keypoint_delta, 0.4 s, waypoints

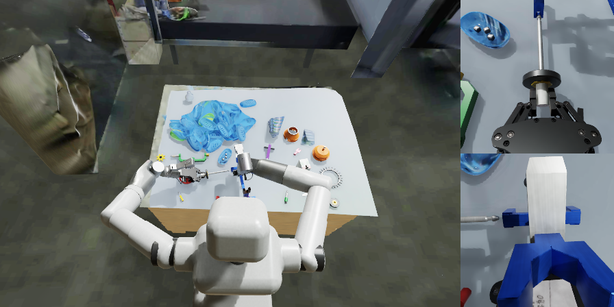R 62 1187 582, -4 96 27, 98 -1 18, 14. L -148 1208 586, 84 52 16, 18 2 -98, 16. Camera 1243, 1 86 51, 100 -1 0

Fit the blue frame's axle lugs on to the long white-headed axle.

R500504499514499503486499498 L499501500496500515502501484
